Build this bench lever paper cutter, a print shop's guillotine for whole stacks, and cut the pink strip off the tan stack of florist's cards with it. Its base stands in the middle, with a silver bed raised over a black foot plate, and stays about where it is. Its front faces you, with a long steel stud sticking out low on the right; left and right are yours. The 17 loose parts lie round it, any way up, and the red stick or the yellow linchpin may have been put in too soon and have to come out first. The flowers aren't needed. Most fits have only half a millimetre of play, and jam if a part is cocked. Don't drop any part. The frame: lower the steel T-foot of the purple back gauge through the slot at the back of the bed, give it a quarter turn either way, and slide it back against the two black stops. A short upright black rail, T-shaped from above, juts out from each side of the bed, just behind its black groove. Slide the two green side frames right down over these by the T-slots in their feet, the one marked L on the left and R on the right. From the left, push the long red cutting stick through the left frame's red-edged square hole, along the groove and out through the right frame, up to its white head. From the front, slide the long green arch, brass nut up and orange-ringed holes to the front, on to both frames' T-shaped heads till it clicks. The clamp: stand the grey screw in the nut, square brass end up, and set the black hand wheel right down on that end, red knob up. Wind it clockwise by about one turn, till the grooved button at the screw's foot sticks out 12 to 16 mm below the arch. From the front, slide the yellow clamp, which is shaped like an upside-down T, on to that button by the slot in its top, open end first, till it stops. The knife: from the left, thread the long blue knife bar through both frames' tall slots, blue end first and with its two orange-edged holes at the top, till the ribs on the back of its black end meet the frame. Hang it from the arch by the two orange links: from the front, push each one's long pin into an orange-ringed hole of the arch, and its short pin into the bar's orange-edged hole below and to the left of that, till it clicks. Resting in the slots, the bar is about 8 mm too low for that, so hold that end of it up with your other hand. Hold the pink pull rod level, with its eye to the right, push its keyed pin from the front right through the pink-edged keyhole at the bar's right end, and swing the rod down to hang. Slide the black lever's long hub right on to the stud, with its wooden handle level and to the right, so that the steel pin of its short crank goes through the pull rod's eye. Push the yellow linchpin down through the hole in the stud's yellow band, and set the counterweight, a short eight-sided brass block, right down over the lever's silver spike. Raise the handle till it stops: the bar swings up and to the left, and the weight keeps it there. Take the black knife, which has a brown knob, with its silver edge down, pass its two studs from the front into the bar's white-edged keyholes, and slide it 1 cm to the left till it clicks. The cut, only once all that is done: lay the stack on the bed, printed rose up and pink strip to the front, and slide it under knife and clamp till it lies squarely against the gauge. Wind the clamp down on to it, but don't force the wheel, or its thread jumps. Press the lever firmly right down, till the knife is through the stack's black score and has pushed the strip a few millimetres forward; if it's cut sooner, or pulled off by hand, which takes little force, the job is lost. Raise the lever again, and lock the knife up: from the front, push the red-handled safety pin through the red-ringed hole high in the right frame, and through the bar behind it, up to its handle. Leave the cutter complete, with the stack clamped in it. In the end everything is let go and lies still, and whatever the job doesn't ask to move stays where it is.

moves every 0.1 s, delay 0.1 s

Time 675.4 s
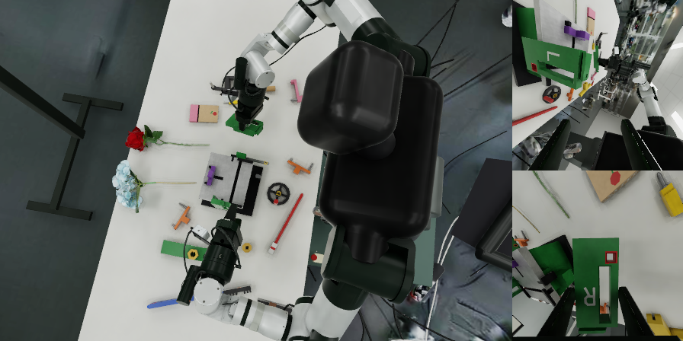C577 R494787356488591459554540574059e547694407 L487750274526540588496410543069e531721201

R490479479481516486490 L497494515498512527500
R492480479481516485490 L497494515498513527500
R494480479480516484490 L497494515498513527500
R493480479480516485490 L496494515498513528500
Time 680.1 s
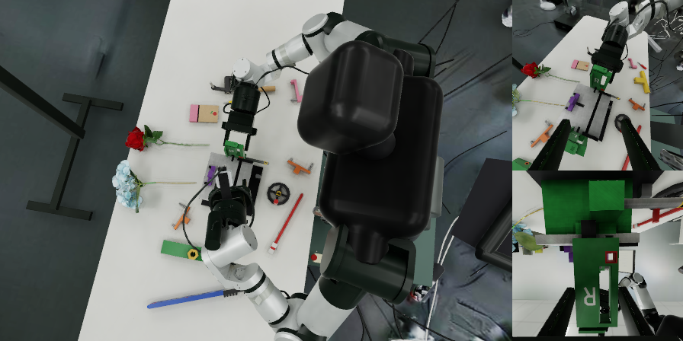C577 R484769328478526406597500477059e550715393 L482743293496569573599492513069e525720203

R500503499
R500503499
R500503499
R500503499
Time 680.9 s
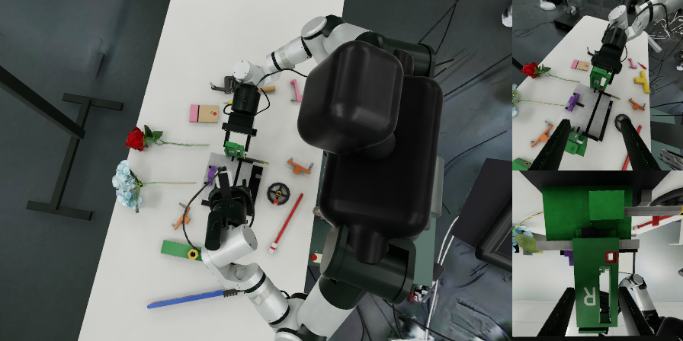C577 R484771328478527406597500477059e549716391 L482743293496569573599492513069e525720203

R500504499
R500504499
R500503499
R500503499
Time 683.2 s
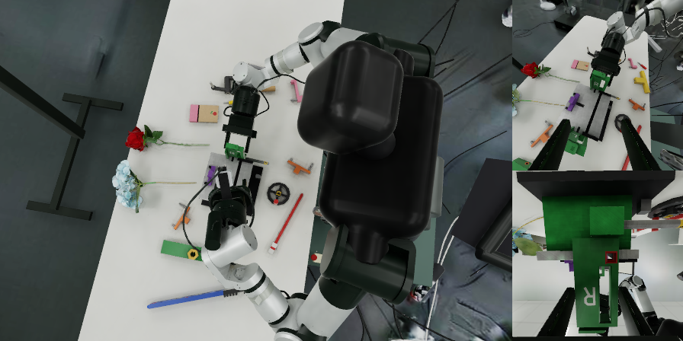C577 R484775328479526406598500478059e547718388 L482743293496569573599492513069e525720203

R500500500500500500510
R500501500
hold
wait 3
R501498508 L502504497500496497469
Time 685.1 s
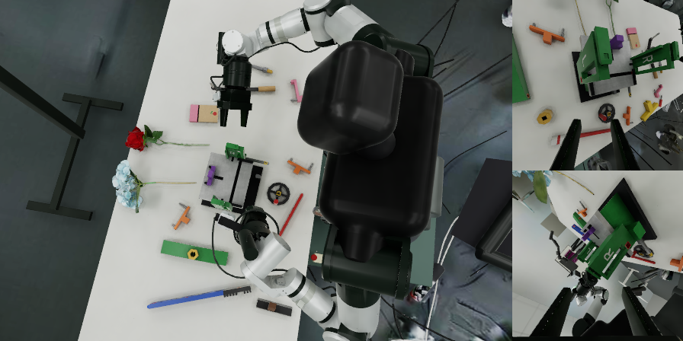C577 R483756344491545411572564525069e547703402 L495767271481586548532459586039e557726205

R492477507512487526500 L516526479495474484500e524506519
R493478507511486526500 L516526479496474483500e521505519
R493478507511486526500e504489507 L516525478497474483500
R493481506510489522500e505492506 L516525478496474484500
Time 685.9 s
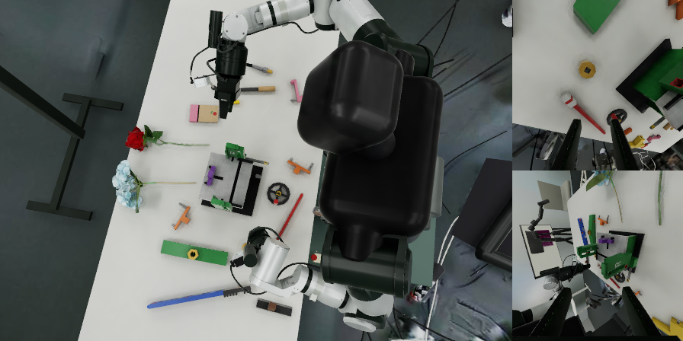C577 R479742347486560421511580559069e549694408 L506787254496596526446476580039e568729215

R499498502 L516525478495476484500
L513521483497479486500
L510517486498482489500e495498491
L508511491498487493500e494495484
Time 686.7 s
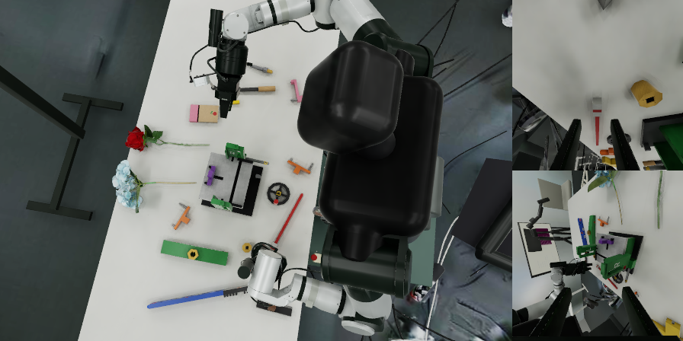C577 R479741348486561422508579560069e550694408 L513799243512597520414500550039e567728213

hold
L502510504
L503520508
L504526510
L504528510e493502501
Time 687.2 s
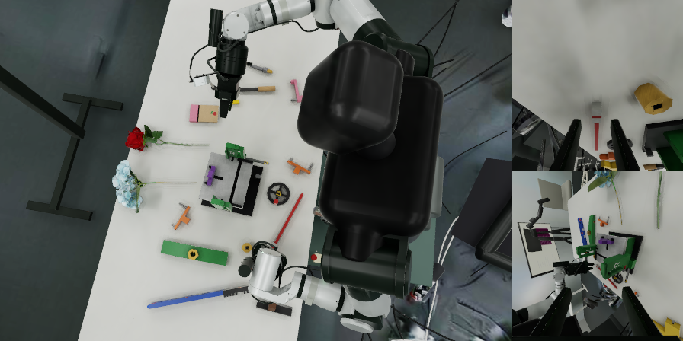C577 R479741348486561422508579560069e550694408 L514804245512597520413500550039e566729214

L504521507e493501497
L504514503
L502507502
L501503502
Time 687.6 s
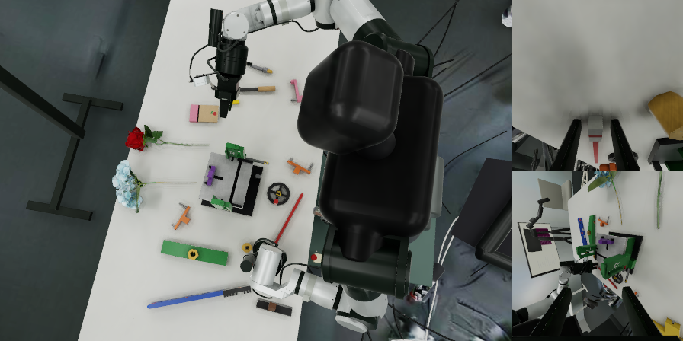C577 R479741348486561422508579560069e550694408 L515812247512597520413500550039e565730215

L501500502501500500461
L501500502501500499461
L501500501500500499476
L501500500500500500484
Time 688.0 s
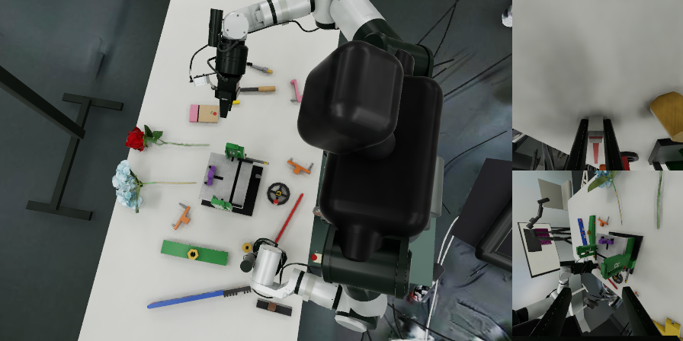C577 R479741348486561422508579560069e550694408 L515812247512597521413500550017e564730215

L501500500500500500484
L501501500500500500484
L501493500
L501485500
L500475498
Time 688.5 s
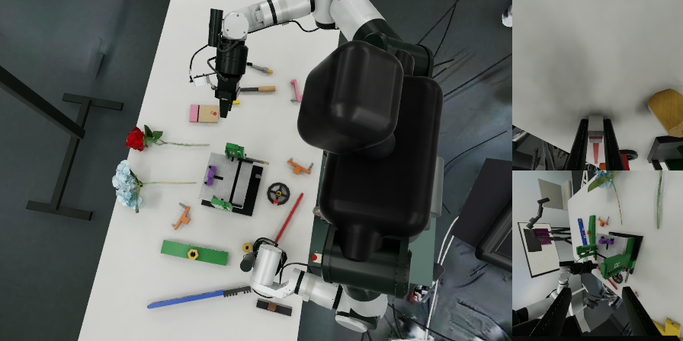C577 R479741348486561422508579560069e550694408 L515810247512597521413500550017e565729214

L500469497e502493486
L499475498e500494487
L500483498
L502492499
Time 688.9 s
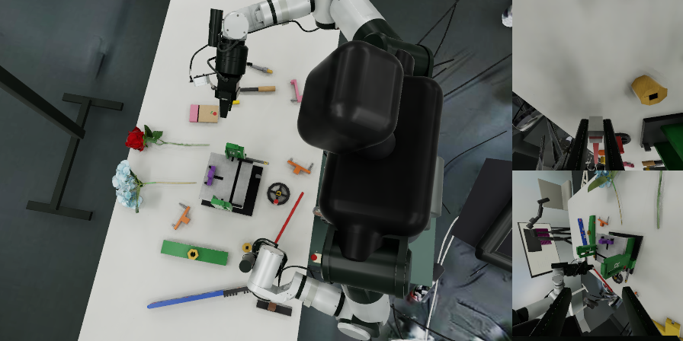C577 R479741348486561422508579560069e550694408 L514800247512597521413500550017e565728211

L501498499
L502500500
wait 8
R501502495502497503500 L494498492500499500490
R502503491504494506500 L488496484
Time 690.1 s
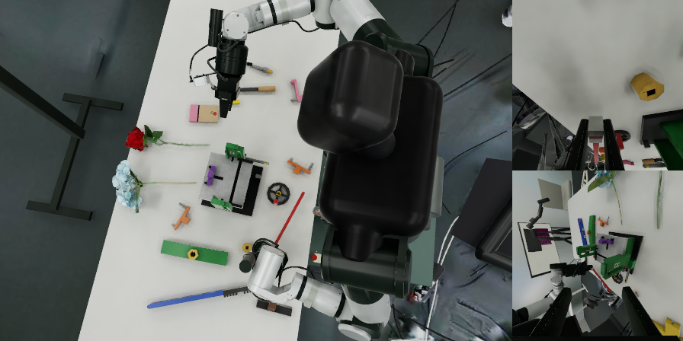C577 R479741348486561422507579561069e550694408 L514798246513597521413500550017e565727210

R504506481507488512500 L472492467500496500490
R505508474509483516500 L463488457500494500490
R506509469510479518500 L455486448499494501490
R506509468511478519500 L454485448500494501490
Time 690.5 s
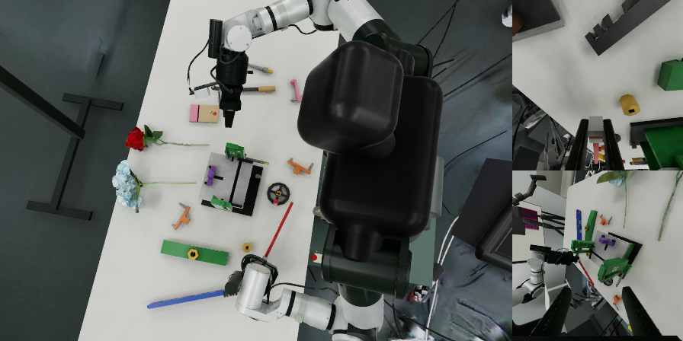C577 R480744341488568427481570569069e547694407 L504795233512597522411501545018e558725204

R507508467511478519500 L453486453500493501490
R507508467510478520500 L454487459500493501490e461486483
R507509467510478520500 L451491478500492501490e457489491
R507509467511479519500 L447494493500491501490
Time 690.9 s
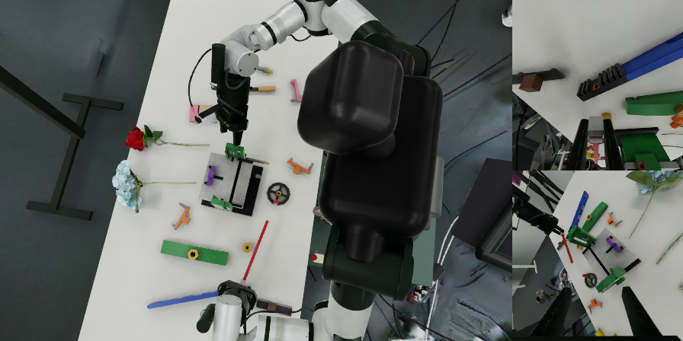C577 R482748329489576436442547567069e542696404 L486790216510597524407501536018e543721199

R507508467511478520500 L450497510501492500490
R507507466510478520500 L454498515500492500490
R508508466510478519500 L467499513500495501490
R508508466511478520500e486513480 L478499510501497501490
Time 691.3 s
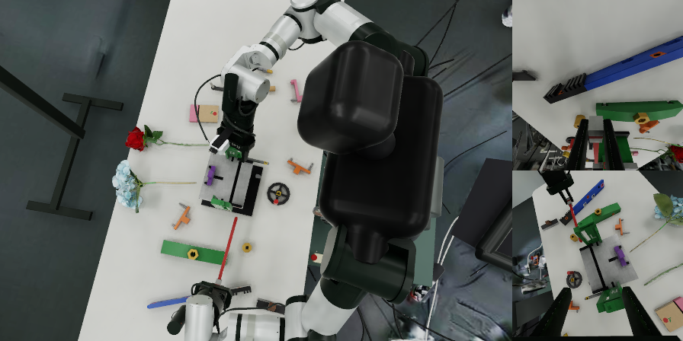C577 R484752317484583446415516550069e537698399 L468789218507597525403501525018e527720202

R508509467511478520500e487515478 L490500505
R509508466510478519500 L495499503
R509508467511478518500 Le498496496
R509508467511478518500 Le499496495
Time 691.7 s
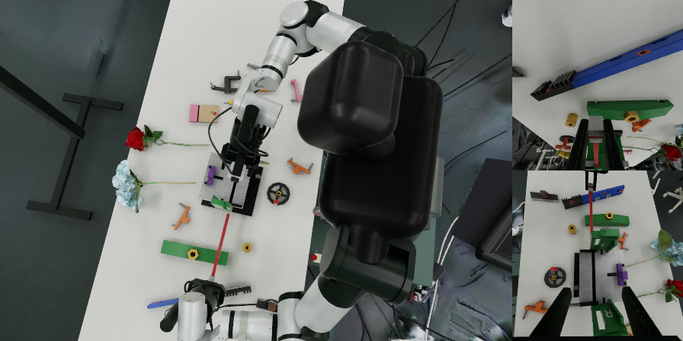C577 R486756305474585454404482521069e531703391 L464789220507596526403501523018e523720204

R508507471509481516500
R507506475507485513500
R505504483505489509500
R505502488503492506500
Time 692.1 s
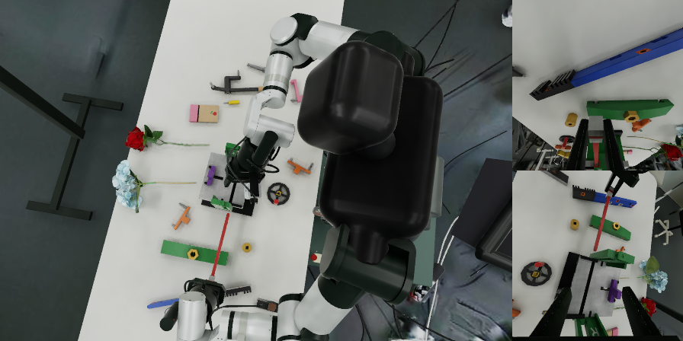C577 R488758296466584458408461494069e526705383 L464789220507596525403501523018e523719203

R503501494501497503500
R503501496
R502501498
R503501498
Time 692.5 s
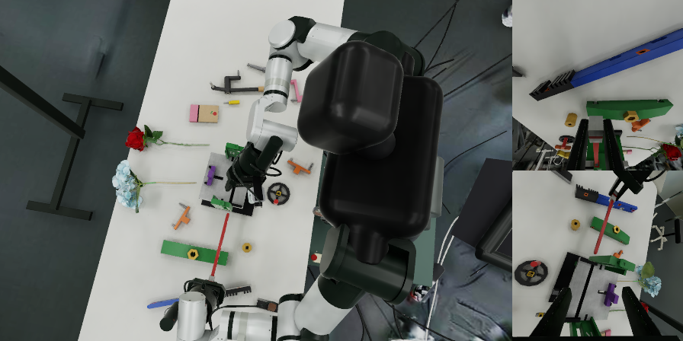C577 R488758294465584458410457490069e526705382 L464789220506596525403500523018e523719203

R503501498
R503501498
R502501498
R502501498
R502500499
R502500499
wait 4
L500500502
L500499503
L499499503
L500499502
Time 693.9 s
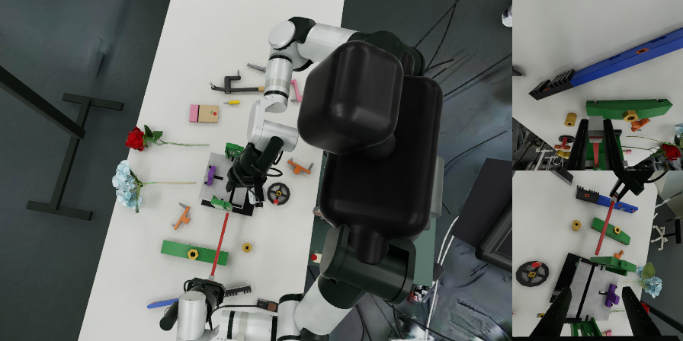C577 R488758293465584458410457490069e526706381 L463789221506597525403500523018e523719203

L500500503
L500500504
L501500504
L500500504
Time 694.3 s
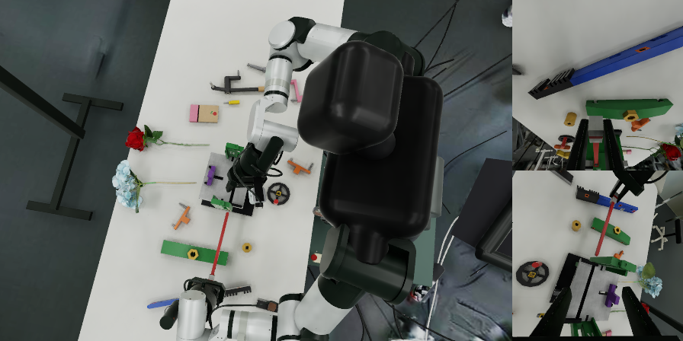C577 R489758293465584458410457490069e526706381 L464788221506597525403500523018e523719203

L501500504
L501500504e500498497
L501500504e500497496
L501500502
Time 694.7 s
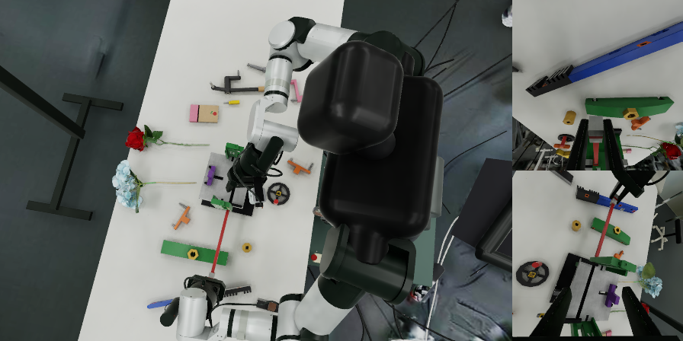C577 R489758293465584458410457490069e526706381 L464788223506596526403500523018e523719203

L501500502
L501500502
L501500503
L501500504
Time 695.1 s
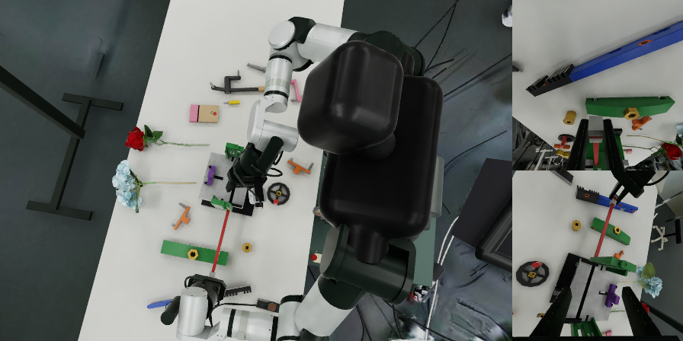C577 R489758293465584458410457490069e526706381 L464788223506597525403500523018e523718202

L501500504
L501501504
L501501504
L501501504
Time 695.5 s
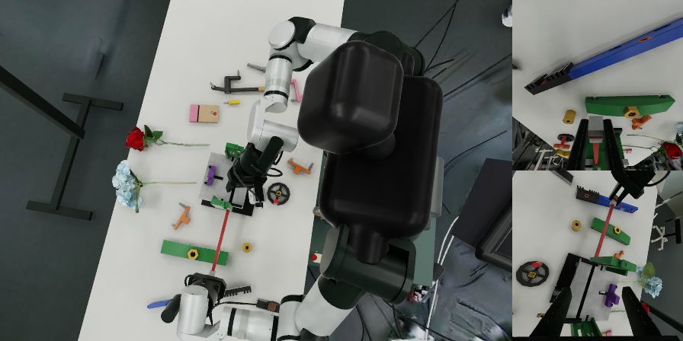C577 R489758293465584458410457490069e526706381 L464788224506597525403500523018e523719202

L501500504
L501500504
L501500504
L501500504
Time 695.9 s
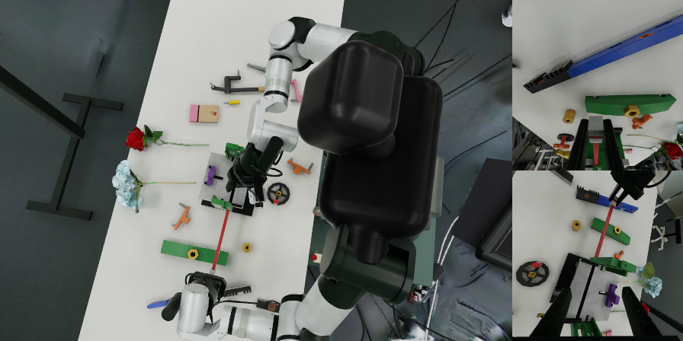C577 R489758293465584458410457490069e526706381 L464788225506597525403500523017e523719203

L501500504
L501501504
L501501504
L501500504
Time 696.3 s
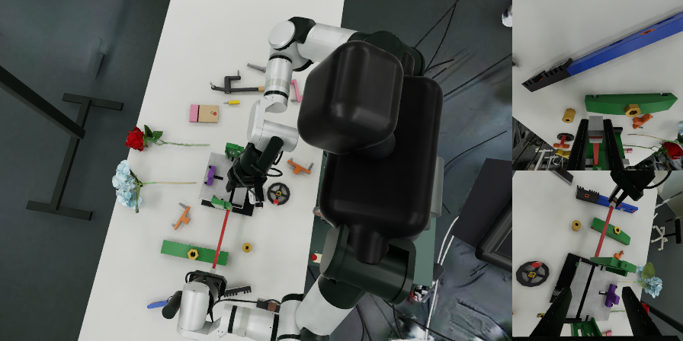C577 R489758293465584458410457490069e526706381 L465788226506597525403500523017e524719203

L501500504
L501500504
L501500504e500498497
L501500502e500497497
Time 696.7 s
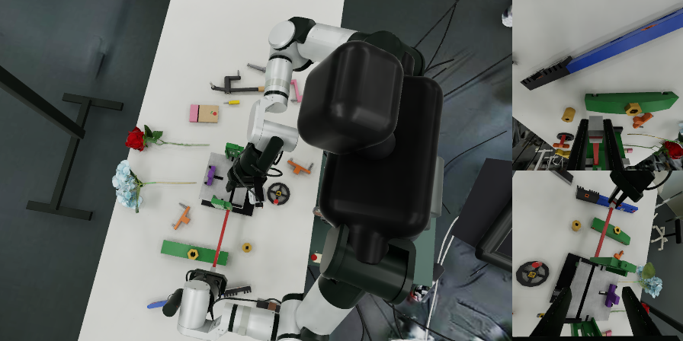C577 R489758293465584458410457490069e526706381 L465788228506596526403500523017e524719203

hold
hold
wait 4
L501500505
L502500508
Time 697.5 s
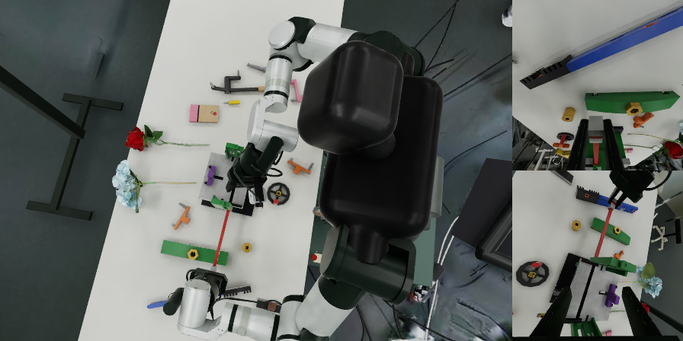C577 R489758293465584458410457490069e526706381 L465788228506597525403500523018e524719202

L502500510
L503500511
L503500511
L503501511
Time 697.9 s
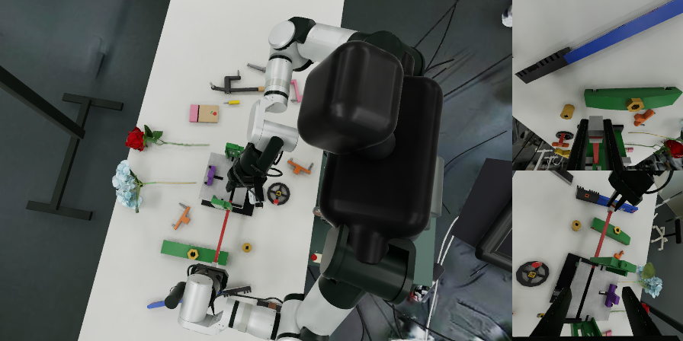C577 R489758293465584458410457490069e526706381 L466788231506597525403500523017e524720203

L502501508
L502501508
L502500509
L503500511
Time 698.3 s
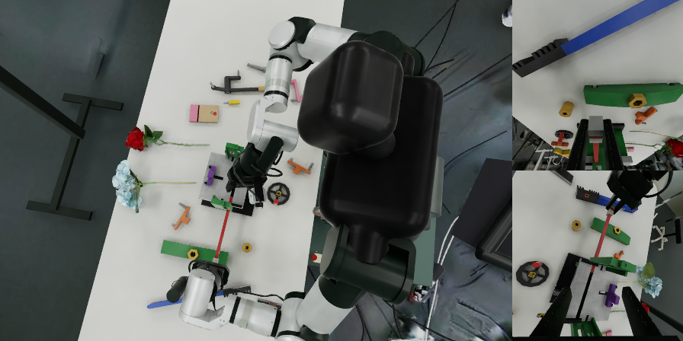C577 R489758293465584458410457490069e526706381 L467788235506597525403500523017e525721204

L503500511
L503500511
L503500511
L502501508
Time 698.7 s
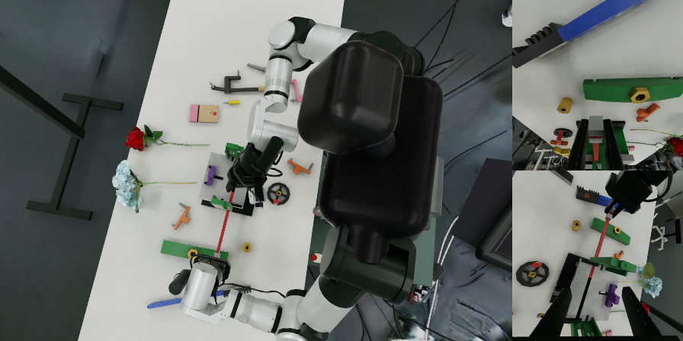C577 R489758293465584458410457490069e526706381 L468788239506597525403500523018e525722205

L502501508
L502500510
L502500512
L502500511e499499500
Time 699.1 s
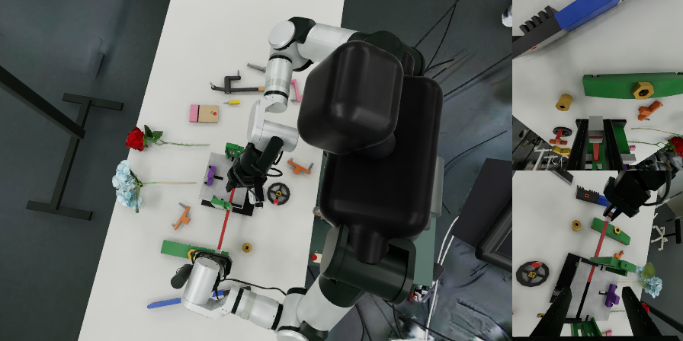C577 R489758293465584458410457490069e526706381 L469788242506597525403500523018e525722206

L502499511e499499499
L501499510
L501499508
L501500509
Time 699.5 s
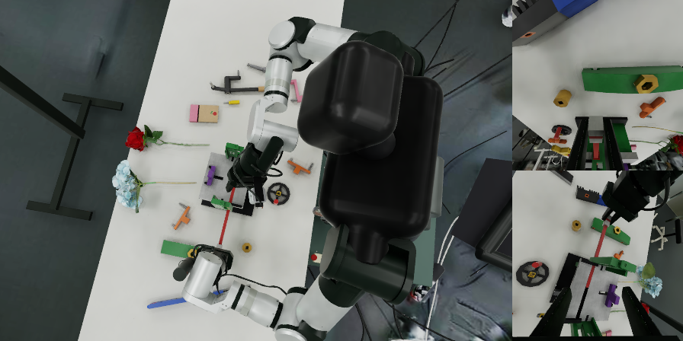C577 R489758293465584458410457490069e526706381 L469788246506597525403500523018e525723207

L502500510
L502499512
L502499511
L502499512
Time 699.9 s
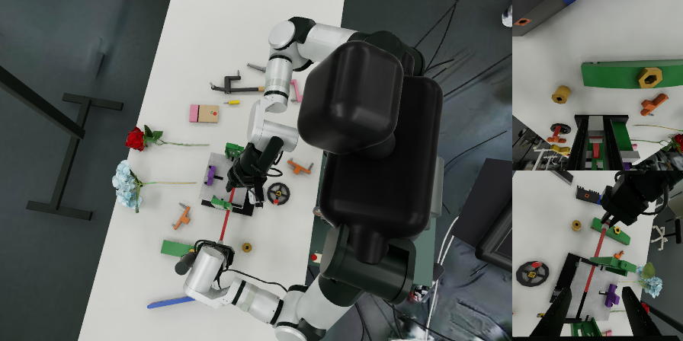C577 R489758293465584458410457490069e526706381 L470788249506597525403500523018e525723208

L502500512
L501500510
L501499509
L502499510
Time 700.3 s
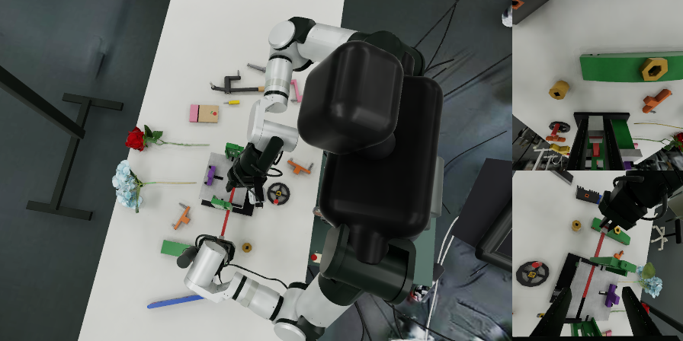C577 R489758293465584458410457490069e526706381 L471788252506597525403501523018e525724210

L502499512
L502500512
L502500512
L502499512e497499501
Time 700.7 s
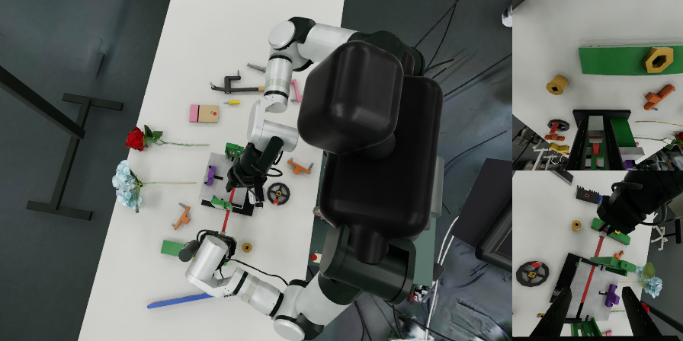C577 R489758293465584458410457490069e526706381 L472788256506597525403500523018e525725211

L502499510e497499499
L502499509
L502499510
L502500512
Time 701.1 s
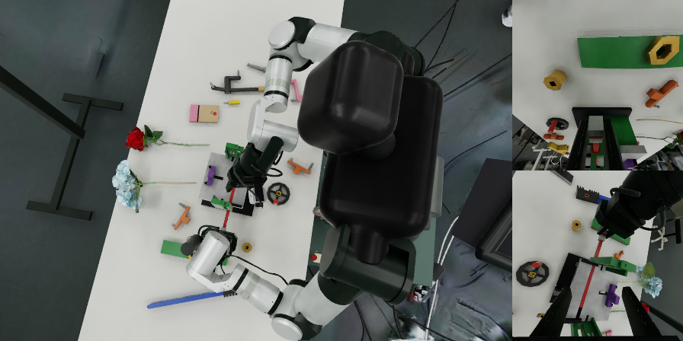C577 R489758293465584458410457490069e526706381 L473788259506597525403500522018e524725211

L502500513
L502499512
L502499512
L502499509
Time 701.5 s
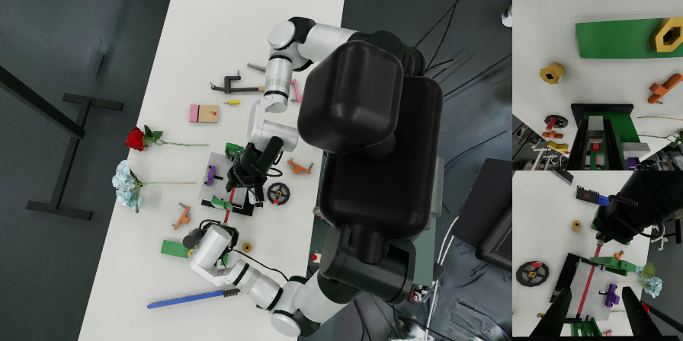C577 R489758293465584458410457490069e526706381 L474788263506597525403500523018e524726213

L501499505
L500499503
L500500503
L500500503
L500499502
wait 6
L500500501
L500500500
L500500501
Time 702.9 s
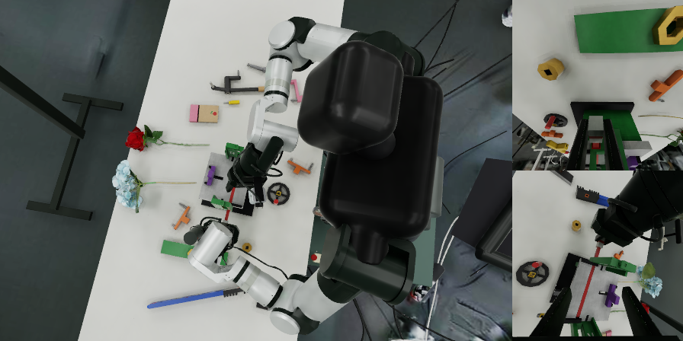C577 R489758293465584458410457490069e526706381 L474788265506597525403501523018e524726214

L500500502
L501500503
L501500503
L501500503
L501500503
L501500503
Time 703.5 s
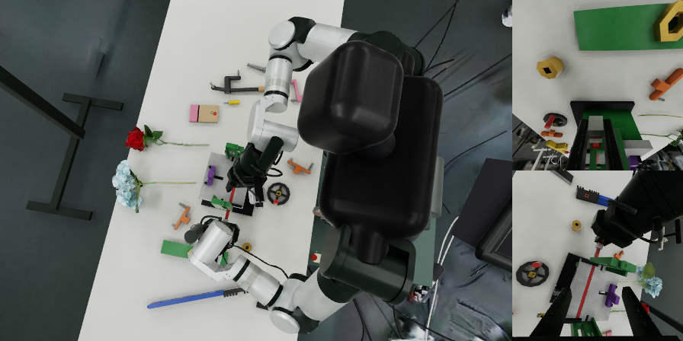C577 R489758293465584458410457490069e526706381 L474788266506597525403500523018e524726215

L501500504
L501500504
L500500502e497497496
L500500502e497497496
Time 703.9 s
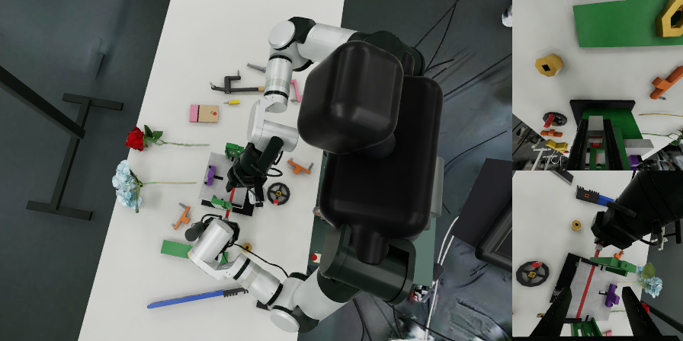C577 R489758293465584458410457490069e526706381 L474788267506597525403500523018e524726215

L500500502
L501500503
L501500503
L501500503
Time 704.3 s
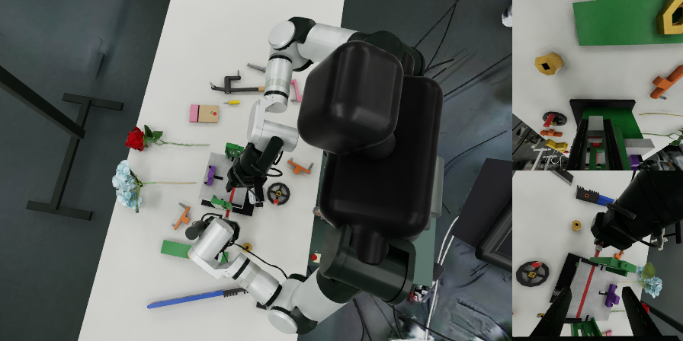C577 R489758293465584458410457490069e526706381 L474788268506597525403501523018e523726215

L501500504
L501500505
L501500504
L501500503
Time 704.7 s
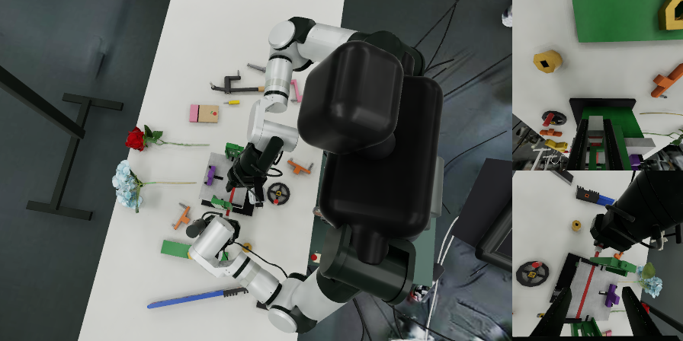C577 R489758293465584458410457490069e526706381 L475788269506597525403500523018e523726215

L500500503
L501500503
L501500503
L501500503
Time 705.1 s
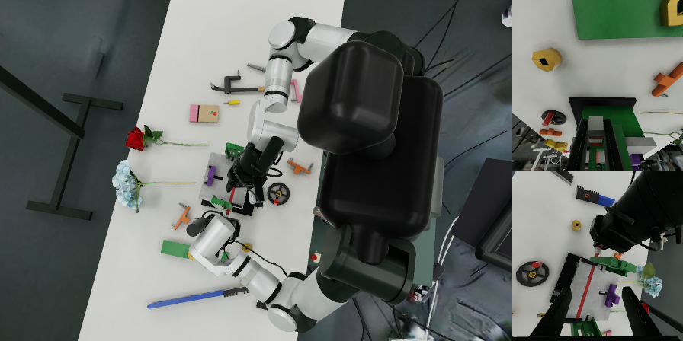C577 R489758293465584458410457490069e526706381 L475788270506597525403500523018e523726216

L501500504
L501500504
L501500503
L501500503
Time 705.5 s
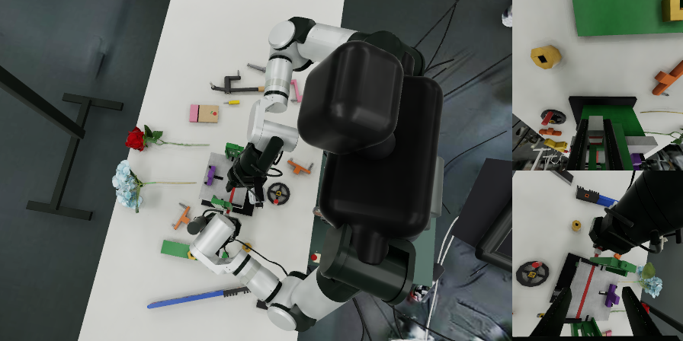C577 R489758293465584458410457490069e526706381 L475788271506597525403500523018e523727216

L501500504
L501500504
L500500502
L500500502e498498497
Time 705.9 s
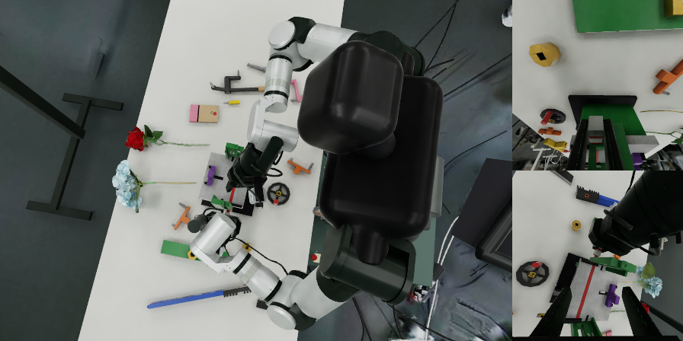C577 R489758293465584458410457490069e526706381 L475788272506597525403500523018e523727217

L501500503
L501500503
L501500503
L501500503
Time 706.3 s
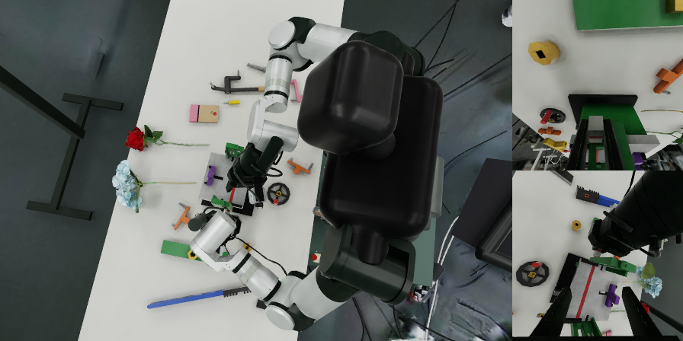C577 R489758293465584458410457490069e526706381 L476788272506597525403501523018e522726217

L501500504
L501500504
L501500504
L501500504
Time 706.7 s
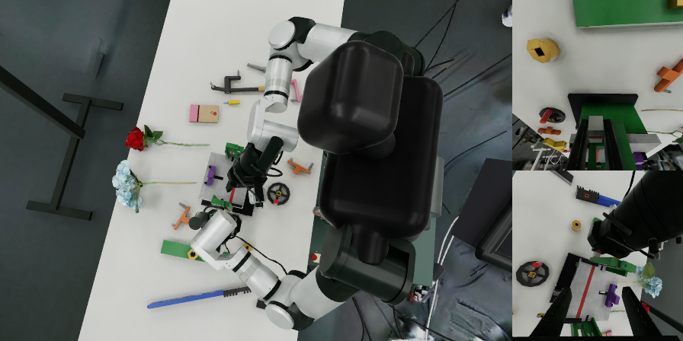C577 R489758293465584458410457490069e526706381 L476788273506597525403500523018e522726217

L501500503
hold
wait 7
L500500502501500500514
L500500502501500500512
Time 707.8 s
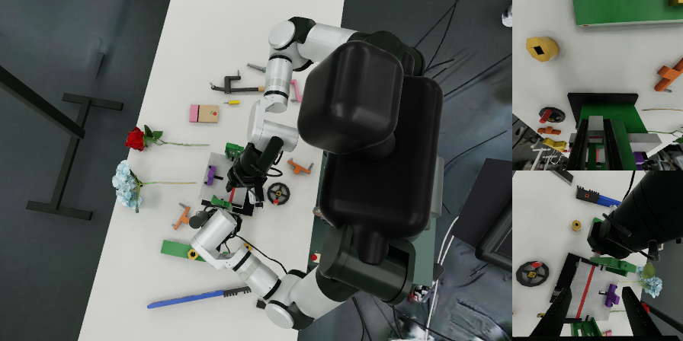C577 R489758293465584458410457490069e526706381 L476788274506597525403500523018e522727217

L500500501501500500510
hold
L499501498
L499501498
L499501498
L499501498
L499501498
L500501498
L500500498
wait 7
L499493497
L499485495
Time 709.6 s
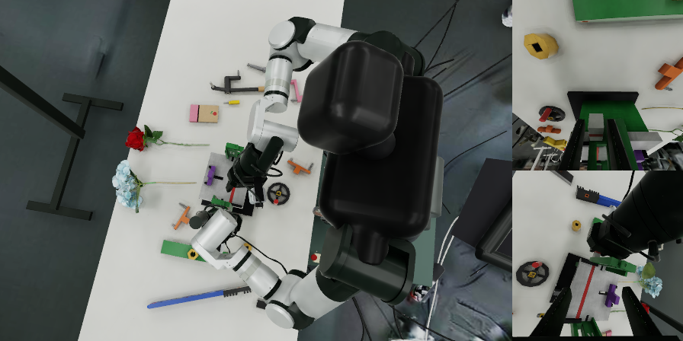C577 R489758293465584458410457490069e526706381 L476787274506596526403500523028e522726217

L497476493499502501500
L496470490499503502500
L491481488497510506537
L489496487495516509537
